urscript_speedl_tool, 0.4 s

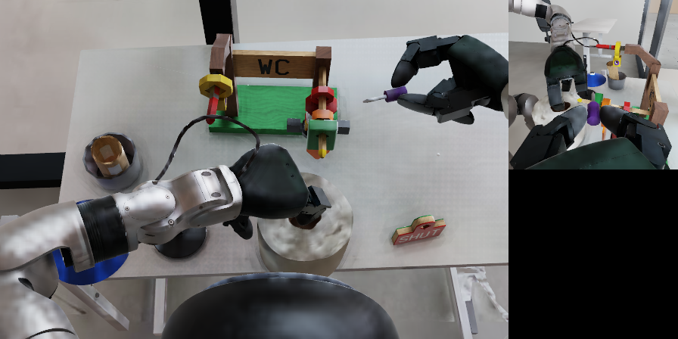R 154 564 386, -94 25 -22, -23 1 97, 12, tips -13 77 129, -13 98 127, -50 44 61. L 7 674 267, 4 97 -25, 97 2 23, 56, tips 32 53 123, 34 118 129, 53 42 46. Camera 766, -3 89 46, 100 3 0

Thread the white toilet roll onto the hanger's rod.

speedl(in_tool([0.000, 0.000, 0.000, 0.00, 0.00, 0.00]), a=5) # right
rq_move(255) # right
set_thumb([0.000, 0.000, 0.000]) # right
set_index([0.000, 0.000, 0.000]) # right
set_middle([0.000, 0.000, 0.000]) # right
speedl(in_tool([0.000, 0.000, -0.001, 0.01, 0.01, 0.01]), a=5) # left
rq_move(208) # left
set_thumb([-0.002, 0.008, 0.000]) # left
set_index([-0.001, -0.006, 0.000]) # left
set_middle([0.000, 0.000, 0.000]) # left
